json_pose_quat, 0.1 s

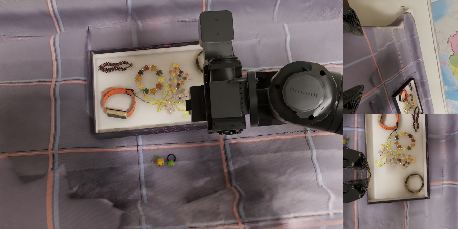R 441 -62 102, 31 0 -95, -1 -100 0, 15. L 266 445 207, 75 -29 -59, -36 -93 0, 92. Camera 167 26 859, 33 -3 -94, -8 -100 0
{"right": {"position": [0.441, -0.062, 0.102], "rotation": [0.001, 0.988, -0.004, 0.155], "gripper": 0.015}, "left": {"position": [0.266, 0.445, 0.207], "rotation": [0.084, 0.876, -0.164, 0.445], "gripper": 0.092}}

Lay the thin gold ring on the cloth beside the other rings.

{"right": {"position": [0.443, -0.062, 0.104], "rotation": [0.001, 0.988, -0.006, 0.157], "gripper": 0.000}}
